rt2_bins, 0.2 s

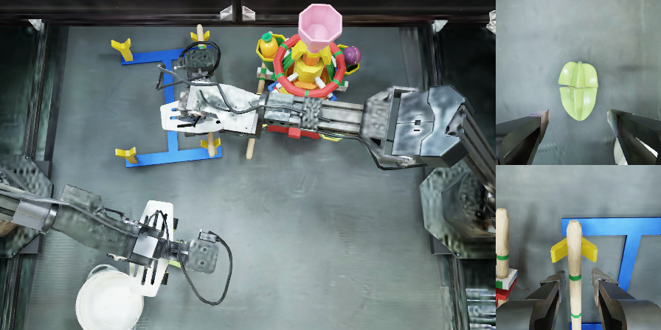R 148 56 70, 18 3 -98, -11 99 1, 25. L -92 128 69, -1 -10 -99, -99 15 0, 60. Camera -151 -21 908, 26 0 -97, 0 -100 0

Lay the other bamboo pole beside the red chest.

0 128 128 128 128 128 128 166 128 128 128 128 128 128 1
